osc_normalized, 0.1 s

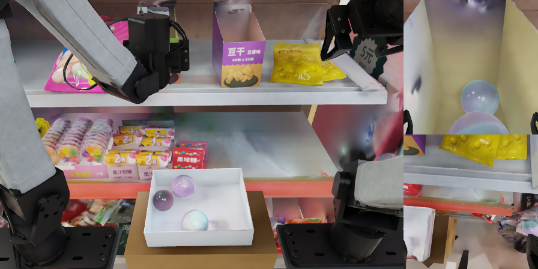R 201 -259 146, 58 7 -81, 13 -99 0, 97. L 412 94 76, 99 8 -9, 8 -100 -1, 94. Camera -237 2 306, 80 -2 -60, -2 -100 0

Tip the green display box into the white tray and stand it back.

[0.000, 0.000, 0.000, 0.000, 0.000, 0.000, -1.00, -0.003, -0.001, 0.000, 0.000, 0.000, 0.000, -0.80]
